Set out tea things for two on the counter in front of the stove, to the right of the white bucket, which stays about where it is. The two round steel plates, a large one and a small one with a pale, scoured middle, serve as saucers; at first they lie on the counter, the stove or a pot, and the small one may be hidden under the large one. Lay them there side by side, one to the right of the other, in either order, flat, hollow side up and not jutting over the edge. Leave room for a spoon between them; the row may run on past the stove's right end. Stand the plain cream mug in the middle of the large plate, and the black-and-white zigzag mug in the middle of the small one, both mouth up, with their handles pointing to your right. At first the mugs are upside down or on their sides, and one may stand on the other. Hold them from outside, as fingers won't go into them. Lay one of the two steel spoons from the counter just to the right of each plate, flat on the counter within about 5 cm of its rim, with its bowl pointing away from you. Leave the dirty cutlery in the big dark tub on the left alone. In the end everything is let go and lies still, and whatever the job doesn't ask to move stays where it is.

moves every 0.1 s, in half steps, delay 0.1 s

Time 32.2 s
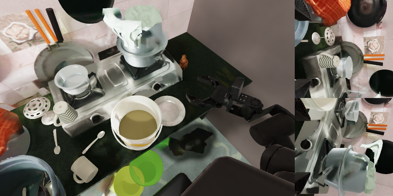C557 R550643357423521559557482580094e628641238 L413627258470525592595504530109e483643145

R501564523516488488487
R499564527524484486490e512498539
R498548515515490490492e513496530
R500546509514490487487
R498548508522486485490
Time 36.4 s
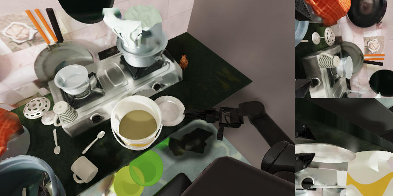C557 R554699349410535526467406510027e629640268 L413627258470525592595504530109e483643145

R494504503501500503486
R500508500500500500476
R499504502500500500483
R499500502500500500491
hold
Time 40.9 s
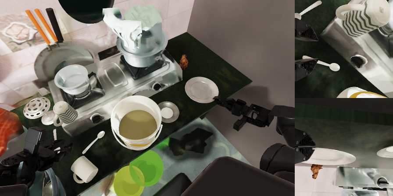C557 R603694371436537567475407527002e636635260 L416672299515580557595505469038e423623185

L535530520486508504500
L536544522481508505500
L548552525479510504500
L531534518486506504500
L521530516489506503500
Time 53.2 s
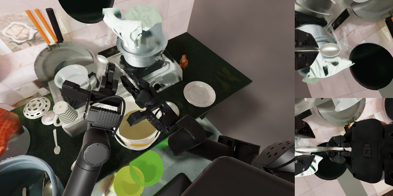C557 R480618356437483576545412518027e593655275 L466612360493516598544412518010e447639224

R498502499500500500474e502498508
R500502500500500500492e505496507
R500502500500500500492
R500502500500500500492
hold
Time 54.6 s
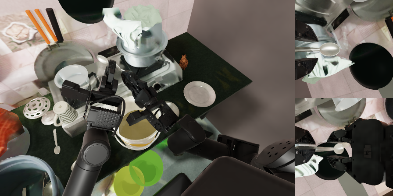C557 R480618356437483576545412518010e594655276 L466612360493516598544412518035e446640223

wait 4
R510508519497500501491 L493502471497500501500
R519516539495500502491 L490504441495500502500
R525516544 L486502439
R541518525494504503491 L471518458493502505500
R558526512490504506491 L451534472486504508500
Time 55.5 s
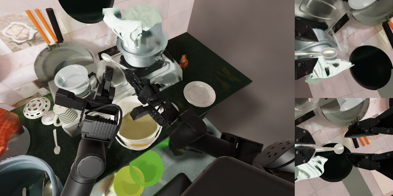C557 R485621362438485577546414521010e597654276 L464613350494520598545413520036e442639216

R567530504487504506491 L433538476482504511500
R548522504491504504491 L453520485489502507500
R546520503491504504491 L451514486492500507500e480488479
R557522505489502507491 L446522481488502509500e477484475
R569528507487504506491 L425528478485500510500
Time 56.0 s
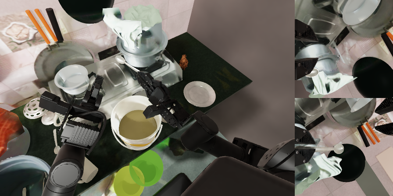C557 R496627363440490579550418527010e605654270 L453620346495530595551419528036e435636210

R549520507492504502491 L448518486490500506500
R545518505493504505491 L448512486492500507500
R556522507489502507491 L443516484488502509500
R570530510487504506491 L424518480485500510500
R551518508492504502491 L448508486490500506500
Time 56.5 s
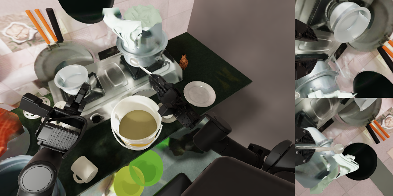C557 R512634365443495582556425535010e615651262 L436627341494541591557427537036e428629204

R548518509492504502491 L448508486491500508500
R555522508490504506491 L440512484488502509500
R569530512487504506491 L424516480485500510500
R548520509491504504491 L448506486490500506500e489484499
R549520512491504504491 L450506487492500507500e493486501
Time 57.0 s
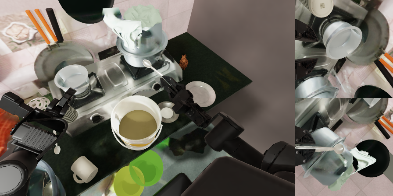C557 R524639367445500583559430539010e621648255 L424630337492549587562435543036e423622201

R556526511487504506491 L440512484488502509500
R572532515485506505491 L424516480485500510500
R547522511491504504491 L448506486490498506500
R549520512492504502491 L452510487489500507500
R555526513488504505491 L444518482485502510500
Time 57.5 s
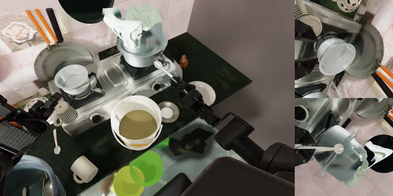C557 R536646370447506584563437545010e625645249 L410634333489558581567444549036e420617202

R571532517485506505491 L425518478484500512500
R547522511491504504491 L449510485489500507500
R548520513491504504491 L452514484489500507500
R554526515487504506491 L445524480485500510500e497486514
R570532519487506506491 L430528477482500511500e496482519
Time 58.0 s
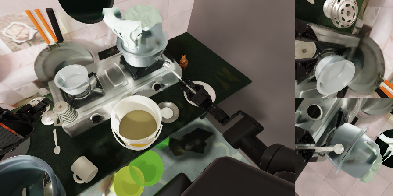C557 R550652374449513585568445549010e627643245 L395640328484567573571457555036e418611204

R548520513491504504491e512488495 L459514488490500506500
R548522513491504504491e514488499 L461520487489500507500
R554526515488502505491 L456538480482502511500
R567534520486504504491 L448544475480500511500
R547520515492504502491 L467524486489500507500
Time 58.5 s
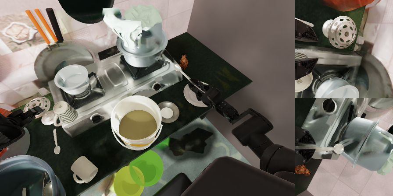C557 R563659377450520584571454553010e630641244 L383648323478575563575471560036e417608207

R545520514491504504491 L477534487489502507500
R551526515487504506491 L477552480483502509500
R567532520485506505491 L475564475480502511500
R545520514492504502491 L486540485489502507500
R545522514492504502491 L496544486490502506500
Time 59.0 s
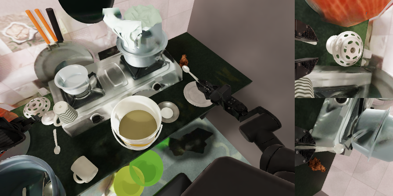C557 R575665380452525584575462554010e631640244 L377659318473580554577484562036e418607210

R550528517487502506491 L498560483486502508500
R565532523487504506491 L504576477482502508500
R543516518493504505491 L505552487488502505500
R541520517491504504491 L510550487491500504500e510526506
R547526518488502505491 L515560486490500506500e514534503
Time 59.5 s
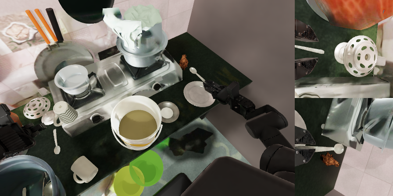C557 R587673384452532582577471557010e632639247 L376672314468583545578496562036e419610211

R563532522487504506491 L524576482486502504500
R541520517493504505491 L516550488491502504500
R541520517491504504491 L518548489491502504500
R547528518487504506491 L521558487490502506500
R562534524487506506491 L532574484488502505500
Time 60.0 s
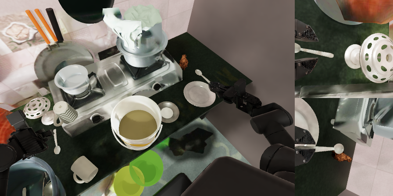C557 R600680388453539579580481557010e633638251 L380687310465585538579505561036e422616211

R538522517493502505491 L523552488492502502500
R538522517493502505491 L512522495
R547530518487504506491
R557534521487506506491
R537520516494502503491
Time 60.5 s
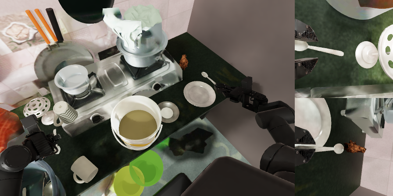C557 R612689391453545576582491556010e634638258 L383693309464586535579508560036e423619212

R529518514494502503491
R525518512493502505491
R525518512494502503491
R520514509496502502491
R514510508496500502491
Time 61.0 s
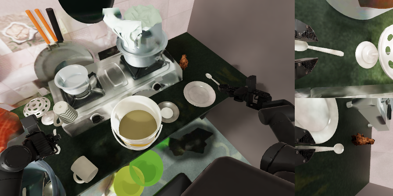C557 R619694393453548574583496555010e634637263 L383693309464586535579508560036e423619212

R510508506
R508506507496500502491
R506506506
R506504506
R506506506499502502491
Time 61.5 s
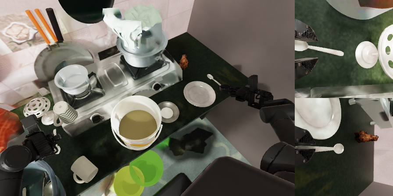C557 R622696394453550573584499555010e634636266 L383693309464586535579508560036e423619212

R506506506
R502502505
R498498503
R496498502
R496498502
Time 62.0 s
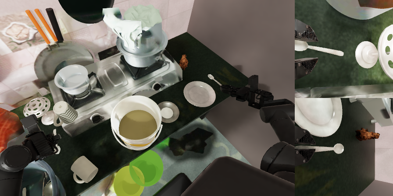C557 R623697395453550573584500554010e633637268 L383693309464586535579508560036e424619213

R496498502
R495498502
R495498502
R496498502
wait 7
R499518502 L491518508
R496538502 L483538518
R496540500 L480546519
R496530500 L481544517
R500516500 L483534513
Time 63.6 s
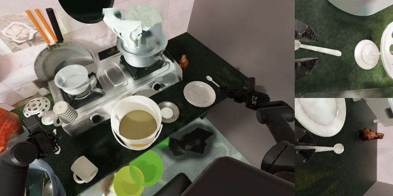C557 R622703395453550573584499554010e631638270 L379701313464586536579508560036e425619218

R498506499 L488530509
R498502499499500502517 L490518506
R498500499499500502517 L495510502
R500500500500500500515 L497504501500498500489
R500500500500500500507 L499502502500500500489
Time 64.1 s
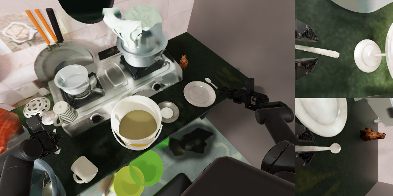C557 R622704395453550573584500554024e631638270 L377705314464586535579508561034e427619222

R509492489 L500502500500500500467
R515486478 L498500499500500500473
R518486473 L498500499500500500483
R514492476 L498500499500500500491
R511494481 L499500497499500502491
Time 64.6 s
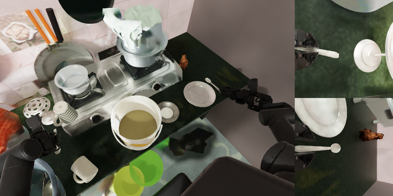C557 R625701392453550573584500555026e633638267 L377705314464586535579508561011e428619223

R509494484 L499502497499500502491
R508496486 L501502498
R510496487 L499504497
R508496486 L499504497
R508496486 L499502497
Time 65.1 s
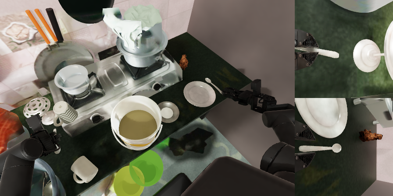C557 R626699389453550573584500555026e634637264 L377705314464586535579509561011e428619223

R505498491
R503500495
hold
R502502497
R502502497
R502502497
R502502497
R502502497
R502502497
hold
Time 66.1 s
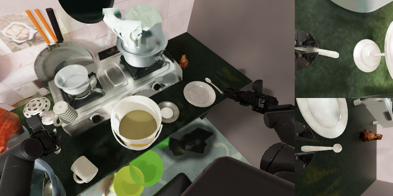C557 R627699388453550573584500554026e635636262 L377705315464586535579509560011e427619223

hold
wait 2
R474486492504496498500 L500480500
R448472482505490496500 L500458500
R435468477506486494500 L495442504
R461480484503490495500 L496458507
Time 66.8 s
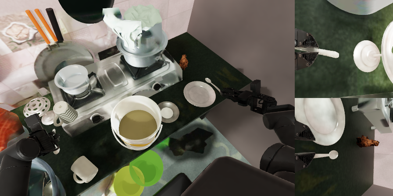C557 R620695386450549572581497558026e635636259 L378701314464587534579509560011e426618221

R461482484503490495500 L491452508503506502491
R451476481504488493500 L489438507502512504491
R438468479507486492500 L480420511503514506491
R461480484503492495500 L487446511504510505491
R461480484503492495500 L488446509504512505491
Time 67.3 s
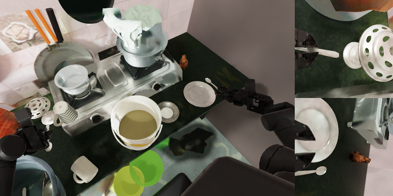C557 R608688382446548569575491566026e637634254 L375688315465585538583510555011e423612219

R448474482504488493500 L489438507502516505491
R437466481507486492500 L483418513505516507491
R460480486503492495500 L490442510504510505491e493484496
R458480485503490495505 L493446508503514506491
R448474482504488493505 L504438514503520506491
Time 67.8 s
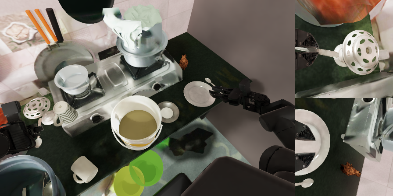C557 R596682378442549565568485572027e639632251 L373673316467583545589513543011e419606216

R436464480507486492500 L500420516504522509491
R460478486503490495500 L497444510503514506491
R460480486503490495500 L504450509503514506491
R447474484504488493500 L513448510503520506491
R433464480507486492500 L513432517504524509491
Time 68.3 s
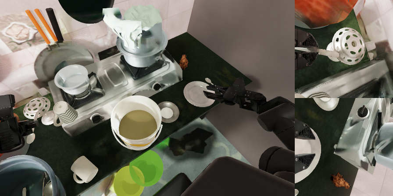C557 R584675374438549562561480577030e641630250 L374661319470580551594516530011e417601213

R457478487505490496500 L507454511503514506491
R458478485503490495500 L516460512503514506491
R448474482504488493500 L526460510503520506491
R435462481507484492500 L531448515504524509491
R459478488504490493500 L517464510503514506491
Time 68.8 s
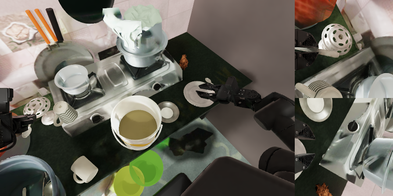C557 R570667370434550557550473582030e643628252 L380649322475577559597522512011e415596210

R459478488506490494500 L524470511503514506491
R448474482506488494500 L534470513502520508491
R434466479506486494500 L543462518504524509491
R457476487505490496500 L528474511503516506491
R456476489506490494505 L531480511503516506491
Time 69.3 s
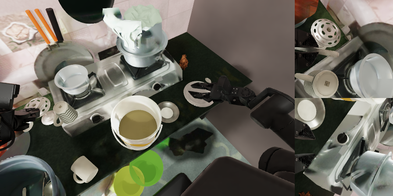C557 R558661366431550552541468585030e644625257 L387642324480574564596527498011e414593207

R446472485507488492505 L543480513505520507491
R430460481508484493500 L555474517505524507491
R456474489505490496500 L535482511502516505491
R456476489505490496500 L538486510503514506491e501508498
R444472485506490494500 L550486513504520509491e500512496
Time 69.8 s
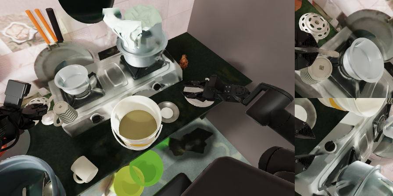C557 R547655362430553548532463587035e645623264 L397638327485571568593534485011e413592205

R429462478506486494500 L566488514503524506491
R452474487505490496500 L541492509502516504491
R456474489506490497500 L542494510502516505491
R445474483506488494500e488496549 L553492512504520509491
R431464479506484494500 L571492517505524507491
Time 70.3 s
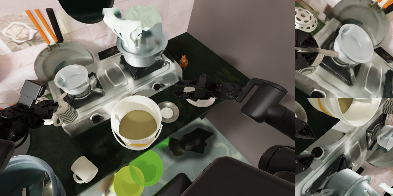C557 R533649358428554543521458588035e643621274 L411636330494569572587539470011e413593204

R452472487506490497500 L545496510502516504491
R453474489506490497500 L544496511502514505491
R444476482506488494500 L558496515504520509491
R433466480508486493500 L577498518504526509491
R454474488506490497500 L550500510502516505491
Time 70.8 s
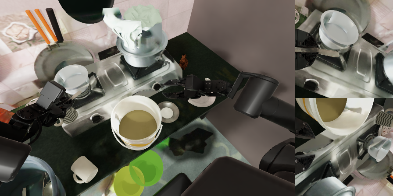C557 R520643353426556538510454588035e639618288 L424637333502567574578545457011e414593205

R454474488506490497500 L549498512502516504491e504512509
R443476484506488494500 L558498515505520507491e505514512
R433468480508486493500 L578502517505526507491
R455474490507492495500 L552502509502516505491
R455474490506492497500 L548502509502516505491
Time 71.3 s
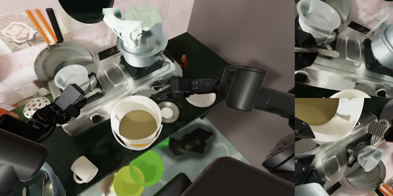C557 R508639349426558533501451587035e633613301 L436637335509566575569550447011e414595207

R443474484507488495500 L558498515503520506491
R429468478507486495500 L574502515503524506491
R451474488505492498500 L548500509502516505491
R450474487505492498500 L545500510503516506491
R446480485506490494500 L550496513505520507491
